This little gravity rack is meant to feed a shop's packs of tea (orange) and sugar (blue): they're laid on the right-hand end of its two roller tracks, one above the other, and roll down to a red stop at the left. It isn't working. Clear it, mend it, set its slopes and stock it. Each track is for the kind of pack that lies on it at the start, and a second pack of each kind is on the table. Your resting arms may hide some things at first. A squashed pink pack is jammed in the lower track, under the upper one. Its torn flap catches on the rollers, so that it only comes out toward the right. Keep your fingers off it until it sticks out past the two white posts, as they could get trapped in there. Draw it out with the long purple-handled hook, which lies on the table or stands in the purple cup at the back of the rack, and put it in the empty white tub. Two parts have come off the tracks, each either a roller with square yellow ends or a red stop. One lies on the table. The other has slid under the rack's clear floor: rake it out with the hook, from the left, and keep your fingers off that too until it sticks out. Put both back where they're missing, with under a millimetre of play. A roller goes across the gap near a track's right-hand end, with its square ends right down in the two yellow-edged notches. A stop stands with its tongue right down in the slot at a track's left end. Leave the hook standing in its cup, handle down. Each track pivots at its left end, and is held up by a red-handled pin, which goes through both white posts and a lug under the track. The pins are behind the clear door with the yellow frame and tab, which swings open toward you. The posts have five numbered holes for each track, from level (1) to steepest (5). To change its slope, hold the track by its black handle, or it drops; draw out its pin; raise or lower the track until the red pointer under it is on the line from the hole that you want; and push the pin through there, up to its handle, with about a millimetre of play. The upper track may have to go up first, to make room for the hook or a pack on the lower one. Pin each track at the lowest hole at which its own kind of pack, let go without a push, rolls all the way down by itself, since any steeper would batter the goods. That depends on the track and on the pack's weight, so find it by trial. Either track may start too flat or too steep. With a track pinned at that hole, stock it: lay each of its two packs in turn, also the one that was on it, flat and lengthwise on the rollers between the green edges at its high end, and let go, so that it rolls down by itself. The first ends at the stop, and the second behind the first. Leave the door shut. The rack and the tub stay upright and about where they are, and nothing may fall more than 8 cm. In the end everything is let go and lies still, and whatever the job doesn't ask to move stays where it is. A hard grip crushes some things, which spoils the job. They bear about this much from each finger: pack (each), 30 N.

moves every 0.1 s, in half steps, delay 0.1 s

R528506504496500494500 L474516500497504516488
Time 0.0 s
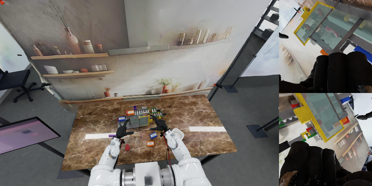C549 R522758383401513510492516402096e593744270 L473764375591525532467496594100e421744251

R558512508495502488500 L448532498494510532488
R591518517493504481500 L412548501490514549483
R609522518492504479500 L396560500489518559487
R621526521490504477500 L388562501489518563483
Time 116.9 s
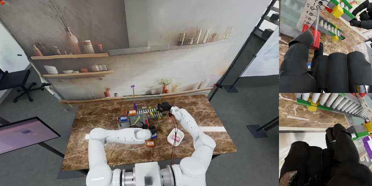C549 R542762424417555487515500401010e604715321 L515768383468547583591539514016e425705329

R498486500500500496493 L498496502
R500494500 L498498502
L498498502
hold
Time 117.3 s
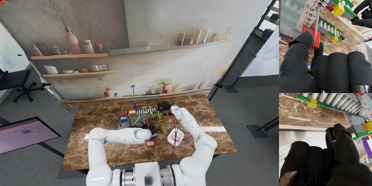C549 R542760424419557487516500401010e605713321 L515767383468546583591538514016e425704329

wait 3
R500492500500500496493 L500490500
R498484500500500494493 L498482500
R496478500503500492493 L498482502
R496476500503500490493 L498488502
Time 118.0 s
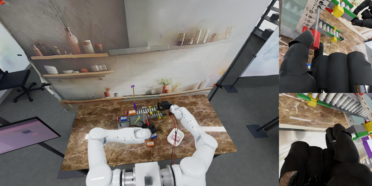C549 R541758424420559487515500401010e606712321 L515765383468546583591538514016e424704329

R498480500503498492493 L500494500
R498486500
hold
hold
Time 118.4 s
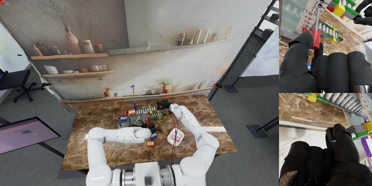C549 R541755424423562488516500401010e607711321 L515764383468546583591538514016e424703329

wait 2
R498494500500502496493 L500492500
R498484500501502492493 L498484500
R496478500501500492493 L496482500
R494476500501498492493 L498486500
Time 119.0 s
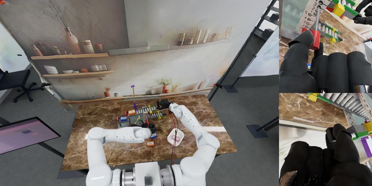C549 R540753424425565488515500401010e608710321 L515762383468547583591539514016e423703329

R496482500503500492493 L498494500
R498486500502500494493
R500496500
hold
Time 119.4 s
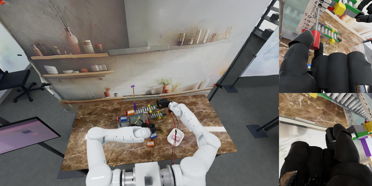C549 R539749423428568489516500401010e609708321 L514761383468546583591538514016e423702329

hold
hold
hold
L500500506498502500490
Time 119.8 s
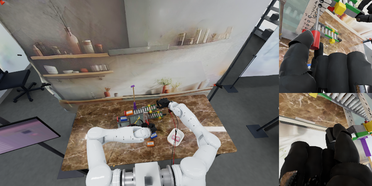C549 R539749423428568488516500401010e609708322 L514761383468546583591538514016e423702329

R502504500 L499498512496504500490
L494496520
L494498522
L497500514
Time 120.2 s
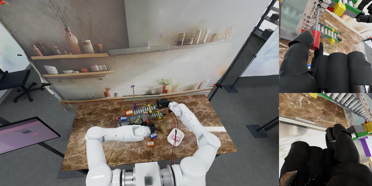C549 R539750423428568488516500401010e609708322 L514761385470548582592539511016e422700329

L499500512
L501500512
L499500512
L499500512
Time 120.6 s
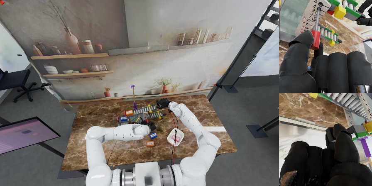C549 R540750423428568488516500401010e609708322 L513761387469548582592539511016e423700329

L499500514
L499500510
L500500506
hold
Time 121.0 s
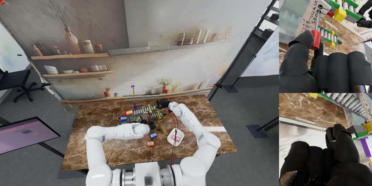C549 R540750423428568488516500401010e609708321 L513761389469548582592539511016e423699330

hold
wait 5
L499500508
L499500518
L496500530
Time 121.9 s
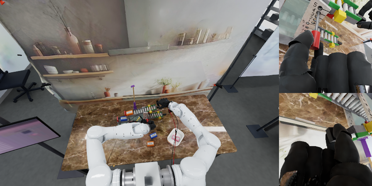C549 R540750423428568488516500401010e609708321 L513760390469548582592539512016e423699330

L495502536
L493500534
L496500528
L496500526
